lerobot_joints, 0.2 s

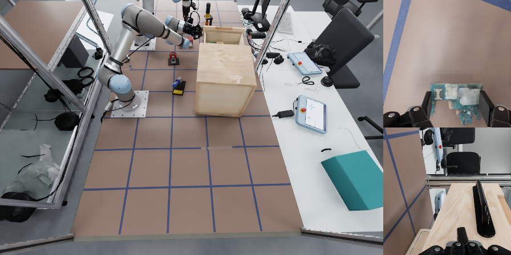R joints 141 -37 80 -196 -159 -65, 566 140 220, 92 -34 -17, 16 -6 99, 0. L joints -43 -105 -121 -44 89 27, 422 631 40, 0 0 -100, 34 -94 0, 59. Camera 424 -1124 996, 2 48 -88, 100 -2 2
{"right_j1.pos": 141.1, "right_j2.pos": -37.4, "right_j3.pos": 80.0, "right_j4.pos": -196.5, "right_j5.pos": -159.4, "right_j6.pos": -65.0, "right_grip.pos": 0, "left_j1.pos": -43.2, "left_j2.pos": -105.0, "left_j3.pos": -121.4, "left_j4.pos": -44.3, "left_j5.pos": 89.4, "left_j6.pos": 27.4, "left_grip.pos": 67}

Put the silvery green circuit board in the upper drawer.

{"right_j1.pos": 141.1, "right_j2.pos": -37.4, "right_j3.pos": 80.0, "right_j4.pos": -196.5, "right_j5.pos": -159.4, "right_j6.pos": -65.0, "right_grip.pos": 0, "left_j1.pos": -49.7, "left_j2.pos": -101.8, "left_j3.pos": -118.9, "left_j4.pos": -49.8, "left_j5.pos": 88.5, "left_j6.pos": 24.8, "left_grip.pos": 22}
